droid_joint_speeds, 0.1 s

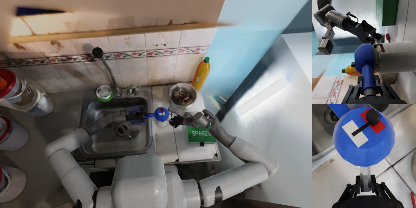R joints 57 74 -66 -118 62 47 21, 400 -156 254, 33 52 -79, 84 -54 -1, 20. L joints -81 43 117 -80 33 -38 44, 435 -8 297, 4 -100 -1, 0 0 -100, 24. Camera 42 -45 1238, 45 -2 -89, -8 -100 -2

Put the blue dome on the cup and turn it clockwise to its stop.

[0.00, 0.00, 0.00, 0.00, 0.00, 0.00, 0.00, 1.00, 0.02, -0.02, 0.00, 0.03, 0.02, 0.00, 0.03, 1.00]
